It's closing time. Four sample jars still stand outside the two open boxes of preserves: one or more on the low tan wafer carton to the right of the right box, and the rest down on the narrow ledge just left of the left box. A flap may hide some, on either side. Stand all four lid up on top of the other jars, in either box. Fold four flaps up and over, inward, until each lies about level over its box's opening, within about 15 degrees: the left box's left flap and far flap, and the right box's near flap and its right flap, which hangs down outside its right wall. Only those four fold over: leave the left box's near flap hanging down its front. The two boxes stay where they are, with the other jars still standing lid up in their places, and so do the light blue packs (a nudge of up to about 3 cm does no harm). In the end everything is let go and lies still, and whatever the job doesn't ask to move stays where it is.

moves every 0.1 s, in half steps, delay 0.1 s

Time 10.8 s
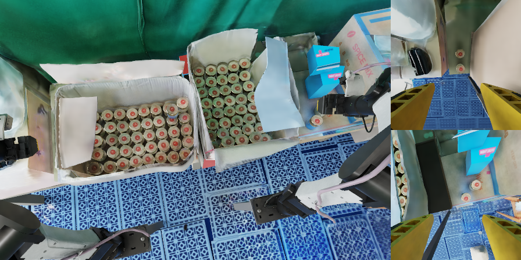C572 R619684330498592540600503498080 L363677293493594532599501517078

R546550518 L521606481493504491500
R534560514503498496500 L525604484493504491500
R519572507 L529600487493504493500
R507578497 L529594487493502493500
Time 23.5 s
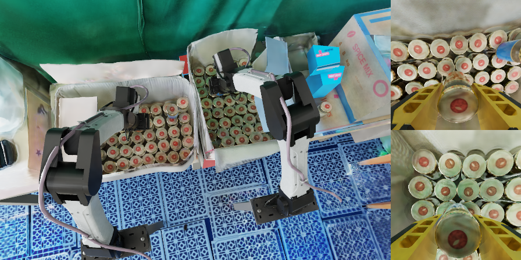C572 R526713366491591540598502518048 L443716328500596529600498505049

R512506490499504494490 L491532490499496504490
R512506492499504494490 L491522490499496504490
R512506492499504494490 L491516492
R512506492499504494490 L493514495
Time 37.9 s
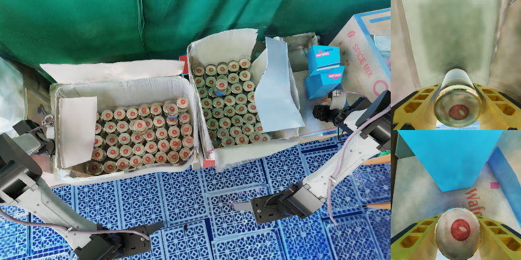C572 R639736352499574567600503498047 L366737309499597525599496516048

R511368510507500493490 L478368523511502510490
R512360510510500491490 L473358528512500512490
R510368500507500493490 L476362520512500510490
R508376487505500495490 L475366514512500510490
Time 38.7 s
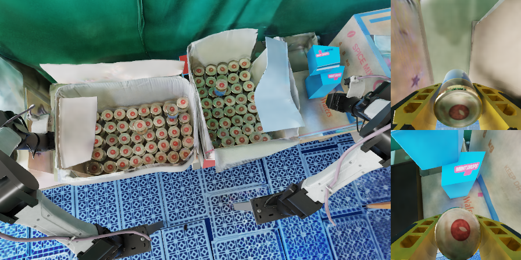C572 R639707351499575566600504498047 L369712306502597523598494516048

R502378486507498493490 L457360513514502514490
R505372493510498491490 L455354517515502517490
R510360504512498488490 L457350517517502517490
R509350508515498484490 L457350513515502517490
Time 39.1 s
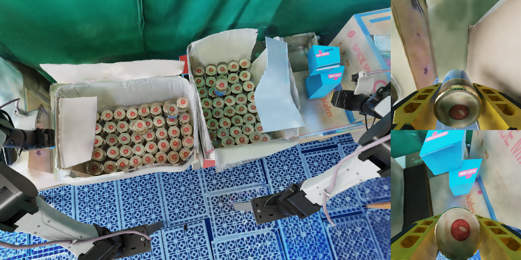C572 R637696348496577563600507497047 L368699305503597522598493517048

R493354507517496485490 L460352511516502515490
R479364505514496486490 L462352510516504515490
R457384505512494488490 L472352509516504515490
R440396508512494490490 L480352509515504517490
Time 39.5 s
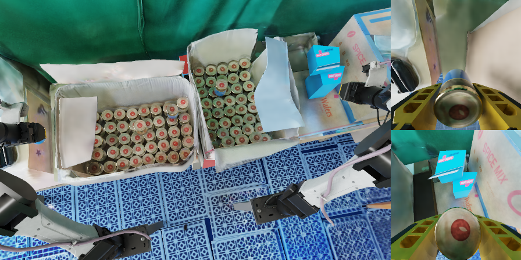C572 R635681347497576565600505498047 L365685305503597522598493517048

R426416504510496491490 L500356510517504517490
R420438495507498493490 L517360509517504517490
R413466485503498496490 L539376509516504515490
R413480485 L556390516514504514490
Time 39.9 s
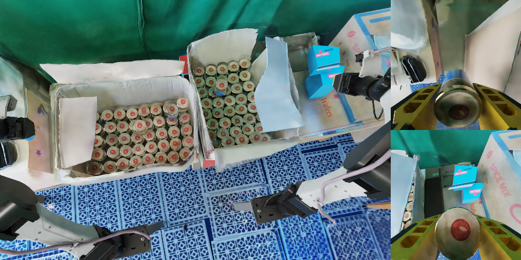C572 R622671350495573568600502504047 L367671304502597523599494516048

R417480488503500496490 L570412516512502512490
R419476488 L578432509509500510490
R421476489503502494490 L579452499507498509490
R423478489503502494490 L575462498505496509490
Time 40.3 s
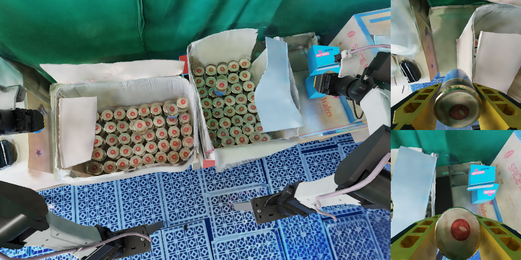C572 R607671350492574567600503508047 L380663308502596527599495511048

R423480489505502495490 L573464498505496509490
R425482487505502495490 L571462502506496511490
R425482487505502497490 L569462501506496511490
R427482490505504497490 L569462499507494509490
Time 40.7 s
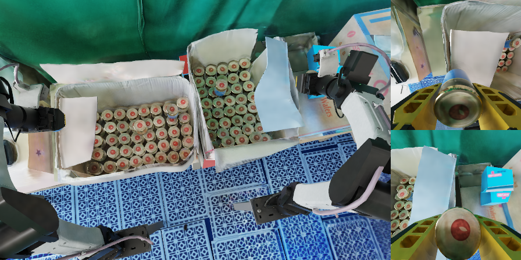C572 R591670350490574566599502513047 L395663309503597526599495509048

R429482490505504497490 L569464501509494510490
R429484488505506497490 L569464501509494510490
R431484488505506495490 L569466501507494509490
R431484488505506495490 L567466501507494509490
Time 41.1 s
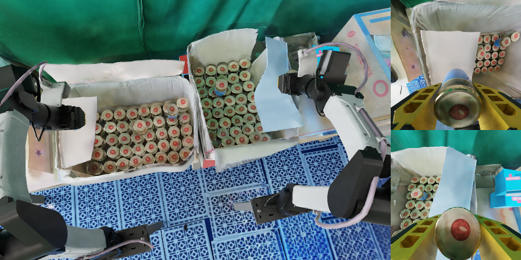C572 R576670350487575565599502517047 L409662310503597526600495507048

R433484491505508495490 L566466503509492510490
R435482491507510495490 L566466503509492510490
R437482491507510497490 L566468505509492510490
R439482492507510497490 L564472505511492510490
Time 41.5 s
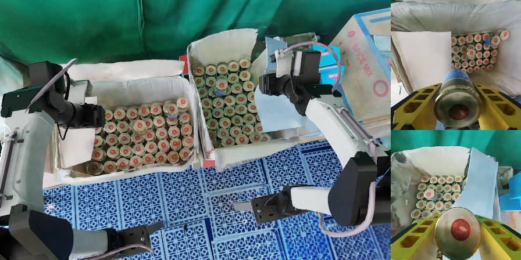C572 R560670350485575564598502520047 L424662311503597525600496505048

R440482494507512497490 L560484504511492510490
R440482498507512497490 L558492504509492508490
R439486504509514497490 L548508502509492508490
R439488510509514495490 L540520505509492508490
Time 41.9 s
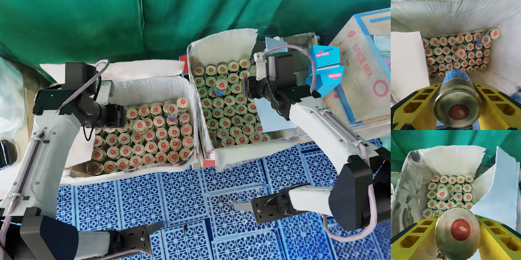C572 R546671347484576563598502522047 L438665312503597525600496503048

R442494517511514498490 L524538500507490509490
R446500519512516498490 L514546502507492507490
R460518522511516498490 L500556500507492509490
R470534519511514498490 L492562501505492509490
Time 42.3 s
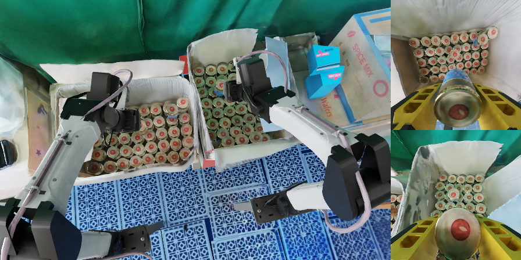C572 R533676347485576563598501522047 L445675312503596527600496504048

R488548520509514497490 L488566500503494509490
R502564511507512495490 L486570502501494508490
R516584499501510492490 L486576500499496508490
R521594493499508492490 L486576500499496508490
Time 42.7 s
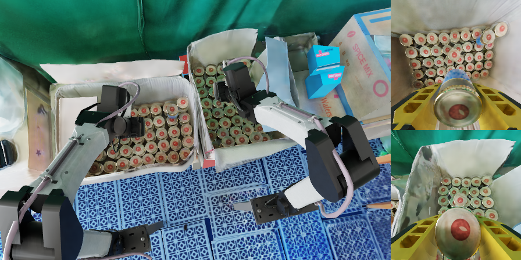C572 R527684351485572567598503519047 L446687312502596529600496506048

R521590495499508492490 L486576500501496508490
R521588495499508492490 L486574500501498508490
R521584493499508492490 L486576500501498508490
R522580491499506492490 L486576500499498508490
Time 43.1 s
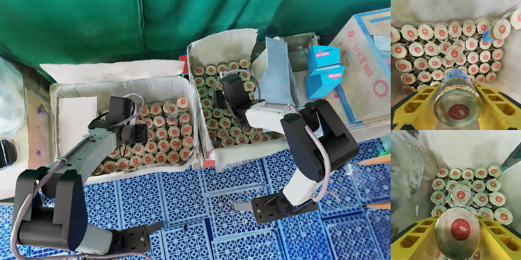C572 R527700352486573567598502519047 L446702312502596530600496506048

R522568491499506492490 L486576500499498508490
R522552491499506494490 L486570502499498508490
R521532493501506494490 L486548502501498508490
R521514493503506494490 L488538502501498508490
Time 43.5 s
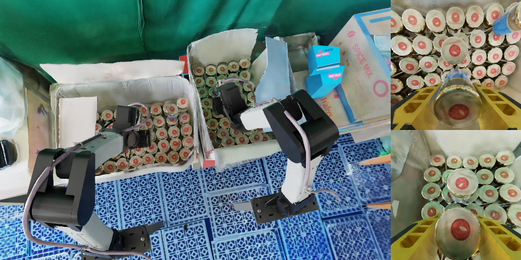C572 R527711351486574566598502518047 L445715311502596529600496506048

R521502495503506494490 L487530506503498509490
R521500493501506494490 L487530508501498508490
R521500493501506494490 L487528504501498508490
R519500495501506494490 L487518506501498508490
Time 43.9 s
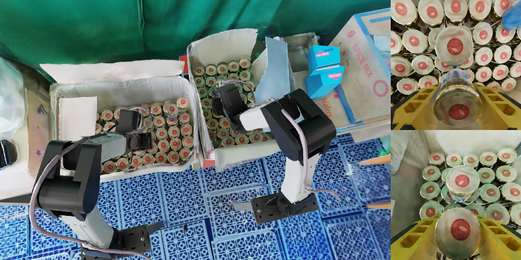C572 R527712351486573567598502518047 L445722311502596528600496506048

R521500495501506494490 L487512508503498509490
R519500495501506494490 L487510508503498509490
R517500495501506494490 L487512508503498509490
R513500494 L487516506501496508490
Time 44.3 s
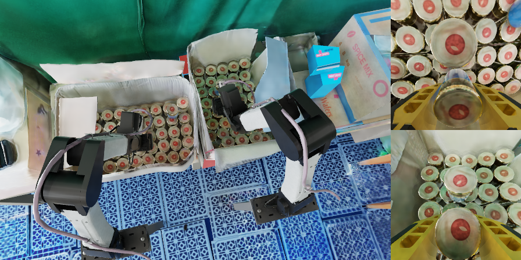C572 R528712351488573567599501517047 L445724311502596529600496506048

R511500496 L487516506501496508490
R505500495 L487510506503496509490
R503500496 L487502508503498509490
L487498508503498509490
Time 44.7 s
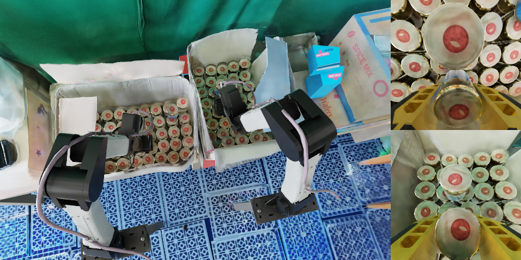C572 R529712351490573568599499515047 L445727310502596528600496506048

L488498510503498509490
L488498508503498509490
L488498508503498509490
L490496511503498507490
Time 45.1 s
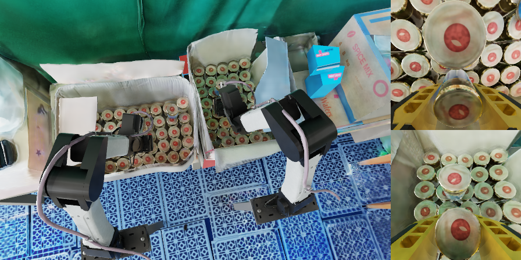C572 R529712351491573568599499515047 L445727310501596528600497506048

L492496509
L496496510
L499496508
L501496508
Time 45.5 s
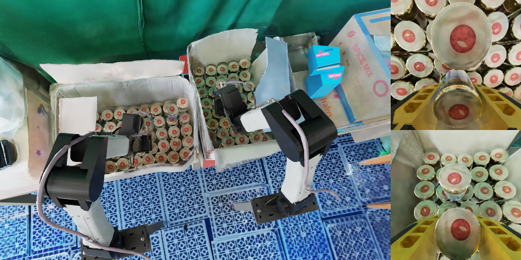C572 R530712351491573568599499515047 L444727310498596528600500507048

L501496508
L501496508
L501496508
L501496506
hold
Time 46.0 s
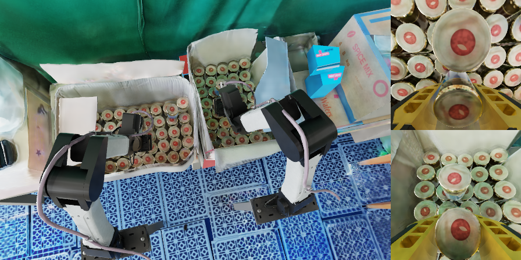C572 R530712351491573568599499515047 L444727311498596529600500507048

hold
hold
R498500500500498502522 L500500502500500500521
R498498500500498502522 L500500500500500500521
R496498499500498502518 L500500500500500500518
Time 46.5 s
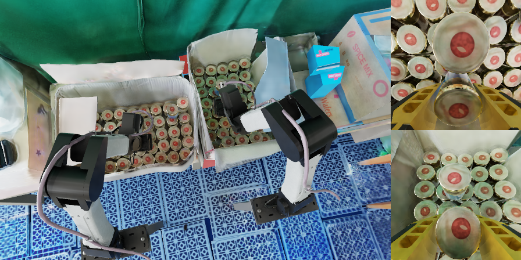C572 R530712350491574567599499515058 L444727312498596529600500507058

R493492507 L501502494
R494492509 L499502494
R496492510 L499502494
R497466508 L501478494
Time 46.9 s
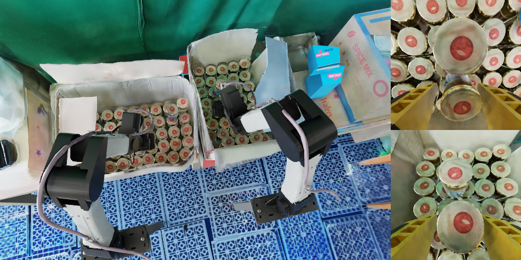C572 R530713349490574566599499516067 L444727312498595530600500507067

R497440508 L501452494
R494414509 L500422500
R491400515508500503500 L503394519508500499500
R491396519510500504500 L504386527512500498500
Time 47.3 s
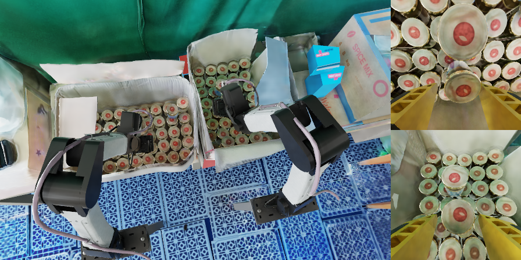C572 R530706348491576564599498516067 L443722308497597524600501507067

R491394519510502504500 L504388525512500498500
R491396517510502504500 L501392516511500498500
R493394515510502504500 L502392514508500499500
R502396514508502503500 L503392517510500500500
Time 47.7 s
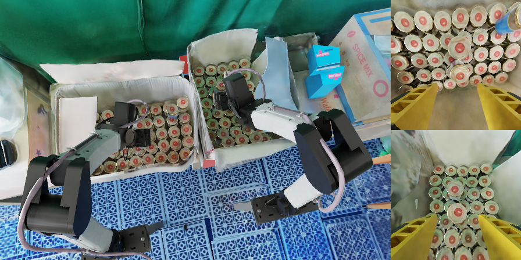C572 R531692347490576565599498517067 L444707309497597525600501507067

R508394513506502503500 L501390518511500498500
R522400512504502503527 L501392516511500498500
R534406514504502503527 L502390514511500498500
R551418513500500502512 L502390512510500500500
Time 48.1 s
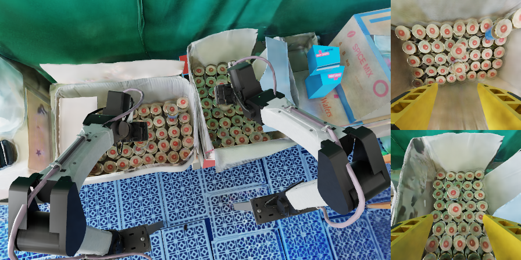C572 R533678346491577563599498516087 L444692310497597525600501507067

R557428512498498502500 L502390512510500500500
R563438511495498503500 L502390514511500498500
R563442511495496503500 L499392516512502498500
R565446509496494501500 L500394524514502498500
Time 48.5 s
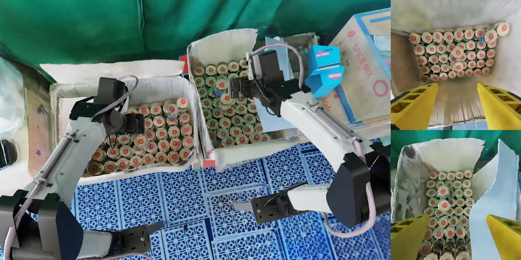C572 R546669345494581559599498513093 L444678312498597525600501507067

R565448509496494501500 L499394530516502499500
R565448509496492501500 L499400542520504499500
R567448509496492501500 L498410550520504501500
R567450509496492501500 L494428560520506501500
